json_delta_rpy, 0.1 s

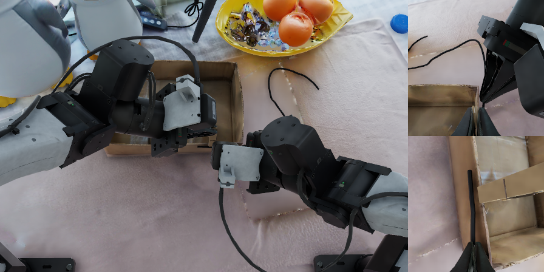R 215 -73 67, 49 49 -72, 85 -8 52, 3. L 228 -16 139, 5 -86 -50, -100 -3 -5, 6. Camera -2 25 709, 36 -6 -93, -1 -100 5

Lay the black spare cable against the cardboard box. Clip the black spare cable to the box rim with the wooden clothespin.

{"right": {"grip": 0.00}, "left": {"position": {"x": 0.2, "y": -0.3, "z": -1.6}, "grip": 0.00}}
